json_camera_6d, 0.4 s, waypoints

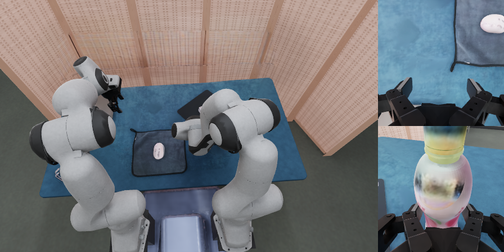R 187 47 1246, 79 8 61, 31 80 -51, 60. L -371 -115 1208, 28 49 82, 7 85 -53, 85. Camera 1176, 0 -53 -85
{"right": {"position": [0.187, 0.047, 1.246], "rotation": [0.527, -0.592, -0.610, 0.314, 0.802, -0.508], "gripper": 0.060}, "left": {"position": [-0.371, -0.115, 1.208], "rotation": [0.957, -0.205, -0.205, 0.068, 0.846, -0.528], "gripper": 0.085}}

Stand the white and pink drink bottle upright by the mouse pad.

{"right": {"position": [0.185, 0.043, 1.258], "rotation": [0.510, -0.595, -0.622, 0.326, 0.802, -0.500], "gripper": 0.021}, "left": {"position": [-0.371, -0.115, 1.209], "rotation": [0.957, -0.202, -0.205, 0.066, 0.847, -0.528], "gripper": 0.085}}
